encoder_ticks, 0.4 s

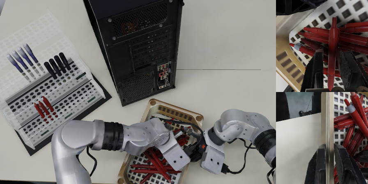R joints -69 -59 76 20 15 -63 63, 213 -76 76, -33 56 -76, 29 83 49, 9. L joints -104 38 -99 -17 -16 28 -44, 264 -25 70, 18 -26 -95, -54 78 -31, 18. Camera 20 3 868, 45 8 -89, 5 -100 -7
1263,1376,2907,2276,2213,1328,2768,9,868,2479,920,1856,1867,2363,1543,18

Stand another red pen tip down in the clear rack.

1263,1376,2907,2276,2213,1329,2768,0,878,2476,914,1868,1869,2361,1547,0
